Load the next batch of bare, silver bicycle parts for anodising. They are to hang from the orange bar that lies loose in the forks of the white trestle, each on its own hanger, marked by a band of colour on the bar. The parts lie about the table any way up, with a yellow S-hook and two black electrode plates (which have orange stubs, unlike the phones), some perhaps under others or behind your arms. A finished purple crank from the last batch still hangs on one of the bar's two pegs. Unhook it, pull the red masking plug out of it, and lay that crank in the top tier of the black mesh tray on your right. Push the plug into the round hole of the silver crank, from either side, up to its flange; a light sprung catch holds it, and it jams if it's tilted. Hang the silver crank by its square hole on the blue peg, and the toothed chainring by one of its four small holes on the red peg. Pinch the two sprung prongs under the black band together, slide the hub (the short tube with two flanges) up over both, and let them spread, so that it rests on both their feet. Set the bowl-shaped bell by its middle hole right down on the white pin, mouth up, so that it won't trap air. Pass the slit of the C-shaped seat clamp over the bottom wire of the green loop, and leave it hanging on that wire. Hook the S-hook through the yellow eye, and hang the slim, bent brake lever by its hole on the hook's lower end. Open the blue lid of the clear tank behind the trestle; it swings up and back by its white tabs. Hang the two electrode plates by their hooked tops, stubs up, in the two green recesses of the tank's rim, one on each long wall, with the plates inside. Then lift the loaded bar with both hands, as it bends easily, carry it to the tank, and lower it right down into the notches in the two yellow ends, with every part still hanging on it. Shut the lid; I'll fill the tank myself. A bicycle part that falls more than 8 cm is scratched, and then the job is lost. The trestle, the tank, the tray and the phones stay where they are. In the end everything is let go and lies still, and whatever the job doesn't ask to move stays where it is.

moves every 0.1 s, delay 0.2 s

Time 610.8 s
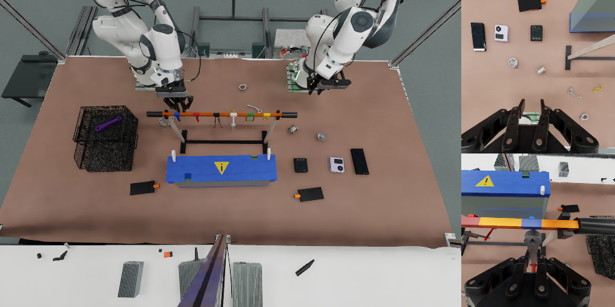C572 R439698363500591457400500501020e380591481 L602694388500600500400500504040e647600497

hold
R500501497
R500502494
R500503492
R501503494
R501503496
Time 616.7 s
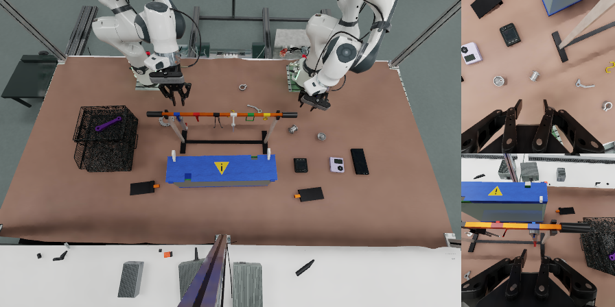C572 R439683368500591458400501502036e377593493 L598717379499600502413498550054e641591473

L500531487498518499500
L499527487498517499500
L498525486497517500500
L499519489498513500500
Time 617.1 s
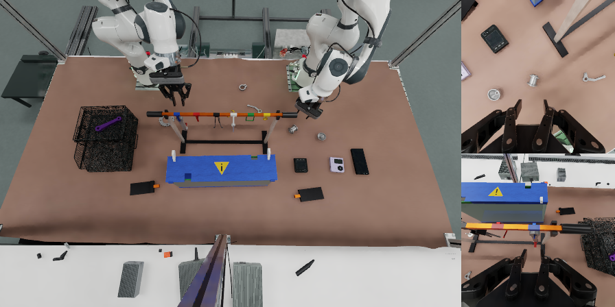C572 R439683367500591457400501501036e377593493 L598728375500600502424498565054e635589461

L498517490498511500500
L498514491498510500500
L497513491498510501500
L497512493498509501500
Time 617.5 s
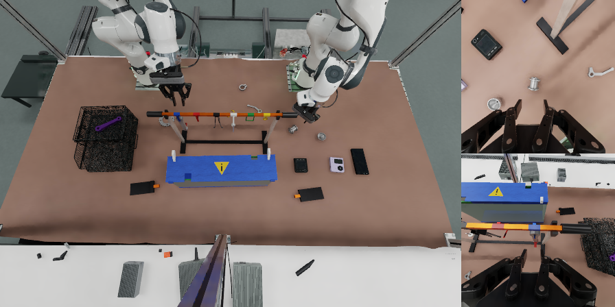C572 R439683367500590457400501501036e377593493 L598733373501600502432499573054e631589454

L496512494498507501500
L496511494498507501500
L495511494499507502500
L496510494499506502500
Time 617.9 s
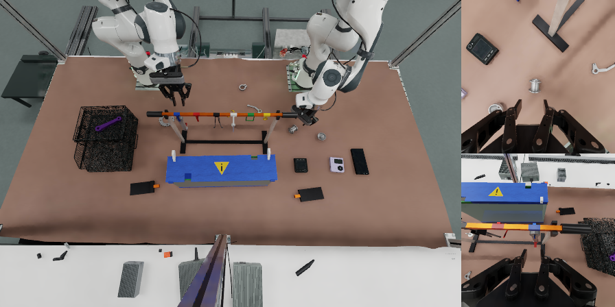C572 R439683367500590457400501501036e377593493 L598736371502600501438500578054e628589450

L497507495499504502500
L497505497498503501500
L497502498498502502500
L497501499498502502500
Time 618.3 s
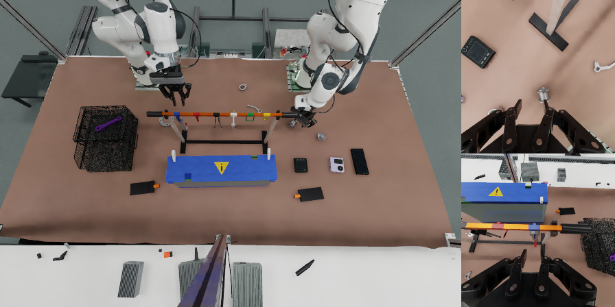C572 R439683367500590457400501501036e377593493 L598739370502600502441499581054e626589448

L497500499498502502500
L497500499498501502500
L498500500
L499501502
